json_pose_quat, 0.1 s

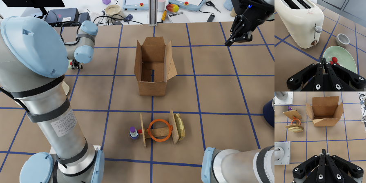R 486 -301 312, 1 26 -97, 100 -3 0, 0. L 557 470 77, -10 60 -80, 87 43 22, 6. Camera 1 -2 775, 49 10 -87, 6 -100 -8
{"right": {"position": [0.486, -0.301, 0.312], "rotation": [0.091, -0.710, -0.692, -0.092], "gripper": 0.000}, "left": {"position": [0.557, 0.470, 0.077], "rotation": [0.202, -0.471, -0.822, -0.247], "gripper": 0.006}}

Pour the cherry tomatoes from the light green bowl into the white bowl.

{"left": {"position": [0.558, 0.471, 0.080], "rotation": [0.199, -0.471, -0.823, -0.247], "gripper": 0.000}}
